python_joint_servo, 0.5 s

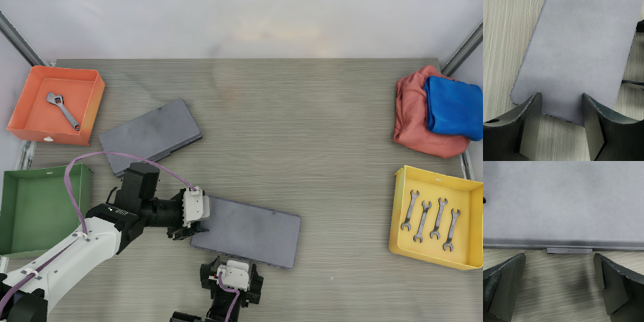R joints 78 122 67 -34 69 88, 213 9 19, 91 -18 -37, -19 -98 2, 76. L joints -20 100 51 -9 49 51, 309 83 57, 8 -83 -55, -99 -10 0, 45. Camera 135 -7 863, 37 1 -93, 1 -100 0
right.servo_j([1.368, 2.127, 1.165, -0.586, 1.201, 1.536])
right.gripper.move(0.076)
left.servo_j([-0.342, 1.738, 0.881, -0.149, 0.856, 0.884])
left.gripper.move(0.045)

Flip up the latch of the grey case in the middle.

right.servo_j([1.347, 2.118, 1.141, -0.544, 1.185, 1.502])
left.servo_j([-0.345, 1.749, 0.869, -0.170, 0.829, 0.872])
left.gripper.move(0.044)
